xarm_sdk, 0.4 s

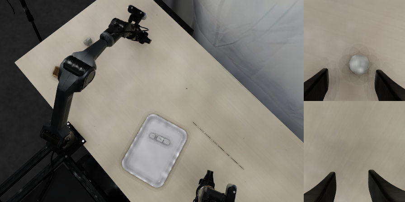R 269 -228 96, 6 -9 -99, -86 -51 0, 39. L 559 456 45, 49 13 -86, 26 -96 1, 56. Camera 221 10 1023, 15 17 -97, 73 -68 0
right.set_servo_cartesian([269.4, -227.6, 96.4, -179.8, -6.0, -59.5])
right.set_gripper_position(330)
left.set_servo_cartesian([559.3, 456.0, 44.9, 179.6, -30.5, 15.5])
left.set_gripper_position(476)

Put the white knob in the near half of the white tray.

right.set_servo_cartesian([269.7, -227.5, 96.3, -179.8, -6.0, -59.5])
right.set_gripper_position(334)
left.set_servo_cartesian([574.5, 454.4, 34.0, 180.0, -31.9, 14.8])
left.set_gripper_position(478)
